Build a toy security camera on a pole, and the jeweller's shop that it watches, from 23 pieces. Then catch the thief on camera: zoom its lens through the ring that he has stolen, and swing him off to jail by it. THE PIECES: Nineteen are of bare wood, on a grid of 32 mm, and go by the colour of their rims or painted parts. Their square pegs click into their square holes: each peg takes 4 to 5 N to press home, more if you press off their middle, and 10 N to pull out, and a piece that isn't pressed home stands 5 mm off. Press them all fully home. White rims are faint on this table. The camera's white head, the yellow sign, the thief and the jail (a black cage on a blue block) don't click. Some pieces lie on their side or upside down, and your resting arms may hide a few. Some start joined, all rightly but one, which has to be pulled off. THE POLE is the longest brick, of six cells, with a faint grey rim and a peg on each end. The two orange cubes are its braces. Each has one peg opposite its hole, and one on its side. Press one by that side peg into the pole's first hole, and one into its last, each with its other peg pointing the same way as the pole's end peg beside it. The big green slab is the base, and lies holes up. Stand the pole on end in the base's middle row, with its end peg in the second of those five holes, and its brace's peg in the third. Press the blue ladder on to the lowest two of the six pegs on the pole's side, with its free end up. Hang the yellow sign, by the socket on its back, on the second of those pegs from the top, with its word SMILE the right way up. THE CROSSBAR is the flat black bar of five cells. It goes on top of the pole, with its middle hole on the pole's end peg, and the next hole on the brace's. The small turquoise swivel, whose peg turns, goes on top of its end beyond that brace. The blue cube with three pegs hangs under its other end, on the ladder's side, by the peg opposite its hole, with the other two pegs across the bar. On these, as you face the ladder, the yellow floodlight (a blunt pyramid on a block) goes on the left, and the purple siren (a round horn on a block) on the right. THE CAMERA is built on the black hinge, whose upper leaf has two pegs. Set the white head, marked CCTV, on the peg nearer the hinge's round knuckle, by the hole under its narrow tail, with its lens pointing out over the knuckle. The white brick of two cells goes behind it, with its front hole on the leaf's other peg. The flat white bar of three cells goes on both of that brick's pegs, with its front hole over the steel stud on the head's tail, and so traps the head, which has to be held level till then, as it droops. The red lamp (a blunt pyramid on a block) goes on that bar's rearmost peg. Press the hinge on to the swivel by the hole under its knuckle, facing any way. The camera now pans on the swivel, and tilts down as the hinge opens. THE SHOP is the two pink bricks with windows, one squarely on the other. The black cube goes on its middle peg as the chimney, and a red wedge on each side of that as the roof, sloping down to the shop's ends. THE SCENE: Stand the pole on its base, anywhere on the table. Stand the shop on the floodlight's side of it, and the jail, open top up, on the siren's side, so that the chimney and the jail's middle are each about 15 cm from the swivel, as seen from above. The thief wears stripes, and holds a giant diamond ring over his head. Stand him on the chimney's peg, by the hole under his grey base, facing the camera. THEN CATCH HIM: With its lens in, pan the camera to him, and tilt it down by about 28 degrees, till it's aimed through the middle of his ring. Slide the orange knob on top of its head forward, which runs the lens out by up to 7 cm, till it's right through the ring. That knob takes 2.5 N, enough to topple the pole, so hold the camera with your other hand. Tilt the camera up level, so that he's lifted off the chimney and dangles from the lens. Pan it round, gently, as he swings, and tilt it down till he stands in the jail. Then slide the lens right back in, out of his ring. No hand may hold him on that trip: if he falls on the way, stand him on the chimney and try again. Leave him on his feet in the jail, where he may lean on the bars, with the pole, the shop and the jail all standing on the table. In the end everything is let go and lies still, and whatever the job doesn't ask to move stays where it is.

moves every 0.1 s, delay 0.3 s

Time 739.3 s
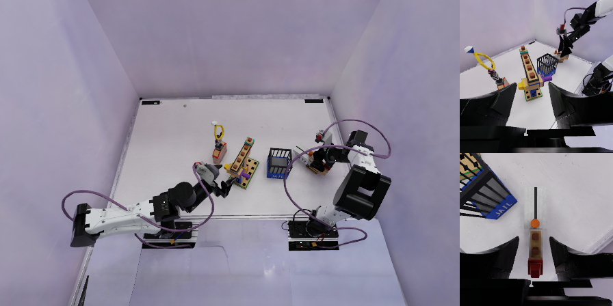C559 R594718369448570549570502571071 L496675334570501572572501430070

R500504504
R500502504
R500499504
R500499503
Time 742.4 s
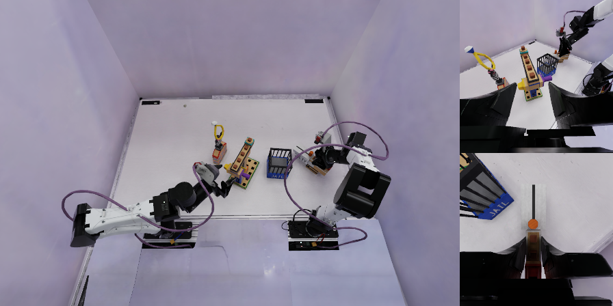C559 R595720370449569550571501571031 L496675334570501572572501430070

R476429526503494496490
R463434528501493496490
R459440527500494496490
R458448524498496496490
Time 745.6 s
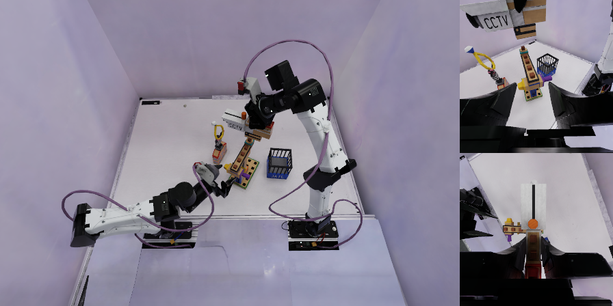C559 R515650369436571528543503590031 L496675334570501572572501430070

R501485504508502502490
R501484504508502502490
R500484505509502502490
R500484505509502502490
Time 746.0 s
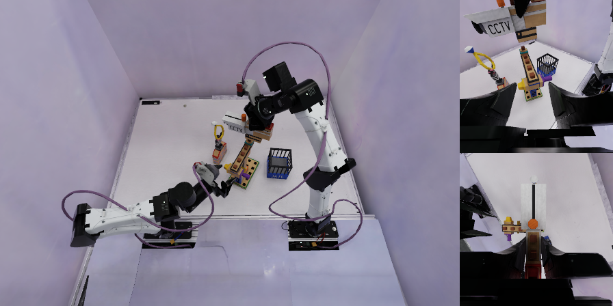C559 R515652369438573526544505590031 L496675334570501572572501430070

R500484505509502502490
R500484505509502502490
R500484505509502502490
R500484505508502502490
R501484504507502503490
R501485503506501503490
R501487502505501503490
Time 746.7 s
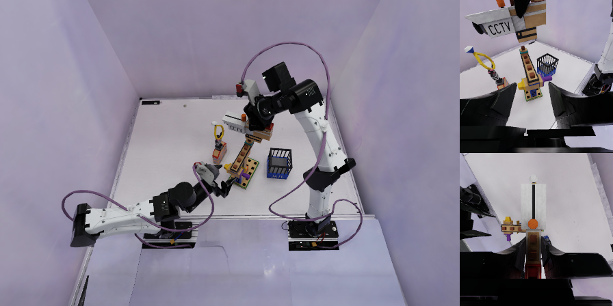C559 R515653370439574528544503590031 L496675334570501572572501430070

R501487501505501503490
R501487501505501503490
R501487501505501503490
R501488500504500503490
R501488500504500503490
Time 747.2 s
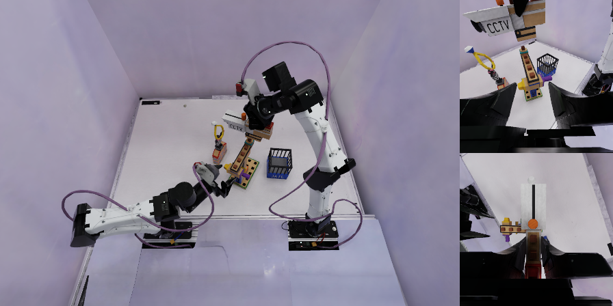C559 R515652370439573529545501589031 L496675334570501572572501430070

R501488500504500503490
R501488500504500503490
R501488500504500503490
R501488500504500503490
R501488499504500503490
R501489499504500503490
R501491499503500502490
R501495500
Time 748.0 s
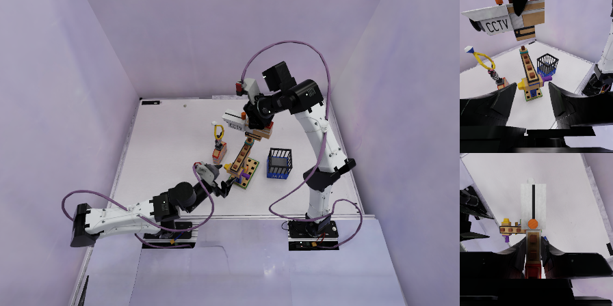C559 R515651371438573530545501589031 L496675334570501572572501430070

hold
hold
hold
R499502501
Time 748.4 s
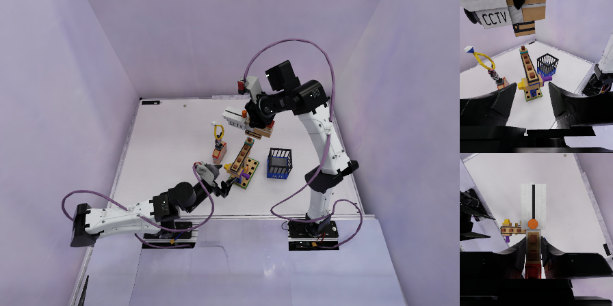C559 R515648370437570533545499589031 L496675334570501572572501430070

R499506501500502500490
R498511500500503500490
R499518499500505500490
R498518498501505501490
R497515499503505502490
R496510502503504502490
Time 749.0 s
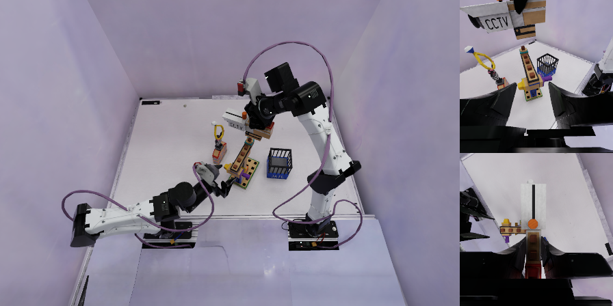C559 R515650370438571532546500589031 L496675334570501572572501430070

R496505504503503502490
R496502506503503501490
R497503504
R499504502
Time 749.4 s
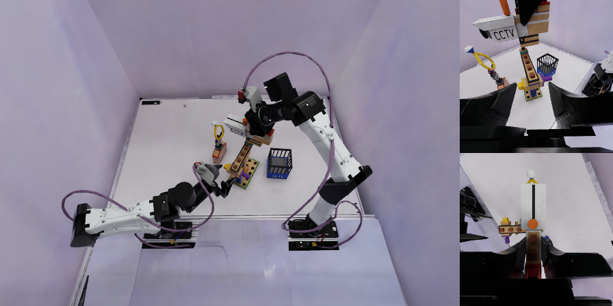C559 R516656368439571534549500587031 L496675334570501572572501430070

R499504500
R500504500
R500504499
R500503499
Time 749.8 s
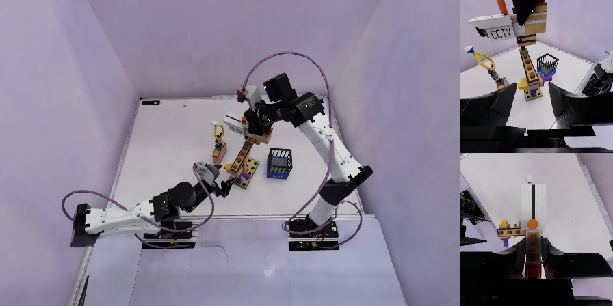C559 R515656369439570537550499586031 L496675334570501572572501430070

R500503499
R500503499
R500504499
R500503499
R500503499
R500503499
R500503499
R500504499
R500503499
R500503499
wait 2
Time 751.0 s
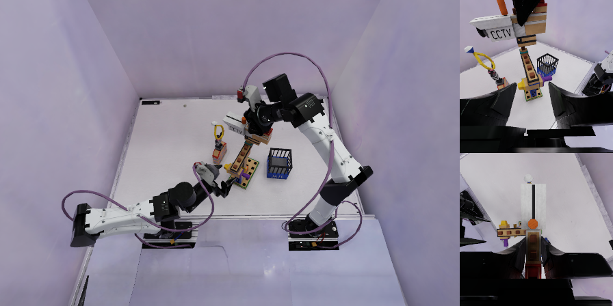C559 R515656369439570537551498586031 L496675334570501572572501430070

R499503501499500500490
R499505502
R498508503498500499490
R497510504497500498490
R497511505497500498490
R496513505497500498490
R496513505497500498490
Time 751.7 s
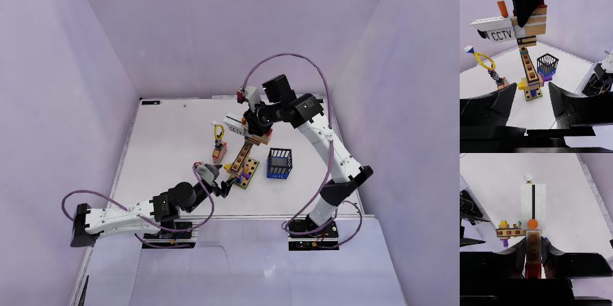C559 R515657369439570537551499586031 L496675334570501572572501430070

R496512505497500498490
R496512505497500498490
R497512505497500498490
R497512505497500498490
R496512505497500498490
R496513505497500498490
R496512505497500498490
R497513505497500498490
R497513505497500498490
R497513505497500498490
R497512505497500498490
R497512505497500498490
R497511505497500498490
R497511505497500498490
R497511505497500498490
R497510504497500498490
R497509504497500498490
